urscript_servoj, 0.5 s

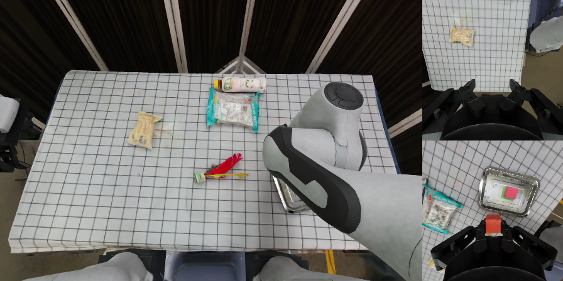R joints 1 -20 -1 -161 1 141 17, 367 -247 167, 1 2 -100, -90 -45 -2, 31. L joints 10 -34 17 -148 11 114 65, 319 430 303, -1 -1 -100, -100 0 1, 85. Camera 124 -23 846, 38 1 -92, 2 -100 0
servoj([0.0163, -0.3521, -0.0165, -2.8050, 0.0242, 2.4620, 0.3043]) # right
rq_move(163) # right
servoj([0.1807, -0.5964, 0.2990, -2.5815, 0.1851, 1.9832, 1.1320]) # left
rq_move(0) # left

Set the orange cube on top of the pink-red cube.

servoj([-0.1557, -0.2979, -0.1115, -2.8573, -0.0617, 2.5615, 0.3316]) # right
rq_move(255) # right
